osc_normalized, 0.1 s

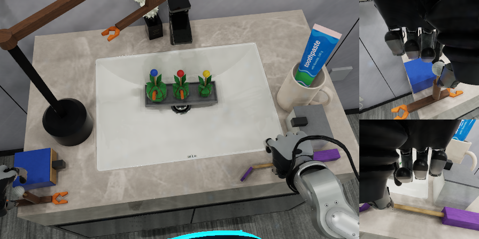R 266 -185 48, 2 -4 -100, -100 -9 -2, 34, tips -11 -74 149, -12 -122 147, 6 -80 107, 19 -83 99, 33 -86 91. L 231 323 93, -2 -8 -100, 98 -21 0, 33, tips -7 70 147, -9 118 145, 7 78 106, 19 80 98, 33 85 91. Camera 76 30 669, 44 -4 -90, -8 -100 0

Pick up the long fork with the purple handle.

[0.000, 0.000, -0.011, 0.000, 0.000, 0.000, 0.22, 0.000, 0.000, 0.000, 0.000, 0.000, 0.000, 0.000, 0.000, 0.000, 0.000, 0.000, 0.000, 0.000, 0.000, 0.000, -0.001, -0.013, 0.010, 0.000, 0.000, 0.000, 0.12, 0.000, 0.000, 0.000, 0.000, 0.000, 0.000, 0.000, 0.000, 0.000, 0.000, 0.000, 0.000, 0.000, 0.000, 0.000]
